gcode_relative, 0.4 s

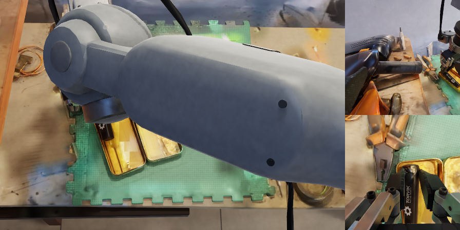R 593 69 24, 26 8 -96, 26 -97 -1, 21. L 419 224 221, 96 -11 -27, -12 -99 -2, 100. Camera 297 1 705, 36 -6 -93, -2 -100 6

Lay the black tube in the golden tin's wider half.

T1 G91 G1 X-0.5 Y-0.4 Z0.3 A0.0 B0.0 C-0.1 S33.1
